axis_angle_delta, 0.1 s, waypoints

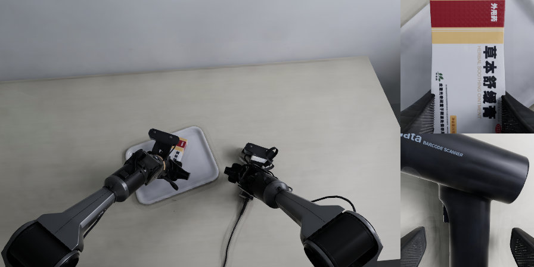R 308 -198 32, 29 -16 -94, -41 -91 3, 84. L 348 55 76, 33 -13 -93, -39 -92 -2, 54. Camera 50 -32 918, 43 -2 -90, -5 -100 -1

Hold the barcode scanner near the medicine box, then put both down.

right position: -0.1 0.1 -1.3; rotation: 0.97 -0.15 0.19 1.0; gripper: 7.3
left position: -0.1 0.0 0.0; rotation: 0.69 0.32 -0.65 0.7; gripper: 5.1
